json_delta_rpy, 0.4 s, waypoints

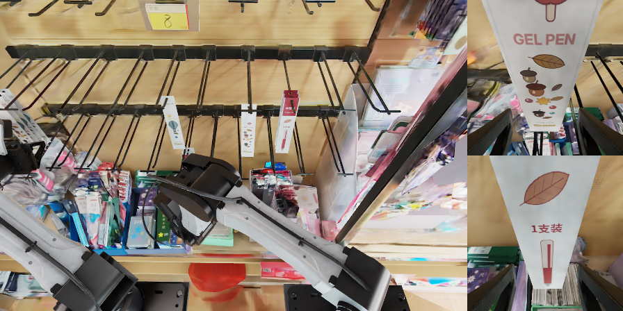R 388 146 297, 93 1 -36, 1 -100 0, 61. L 362 540 514, 92 0 -38, 1 -100 1, 63. Camera -82 -1 1051, 61 2 -79, 2 -100 -1

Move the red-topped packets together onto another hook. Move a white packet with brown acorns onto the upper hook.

{"right": {"position": {"x": -1.2, "y": -1.9, "z": -0.1}, "rotation": {"roll": -0.5, "pitch": 0.1, "yaw": 0.0}, "grip": 0.00}, "left": {"position": {"x": 0.4, "y": 0.7, "z": 0.4}, "rotation": {"roll": 0.1, "pitch": -0.1, "yaw": 0.0}, "grip": 0.00}}
